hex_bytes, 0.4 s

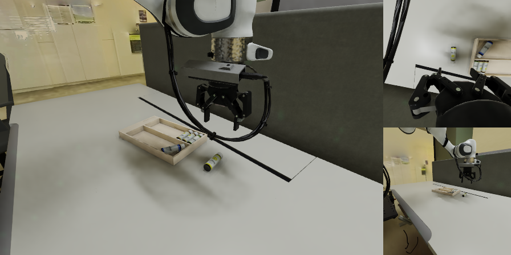R 77 232 459, 1 100 0, -79 1 61, 88. Camera 353, -1 46 89, 100 1 0

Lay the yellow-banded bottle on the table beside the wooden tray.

8037FD7FD7FA80A800002
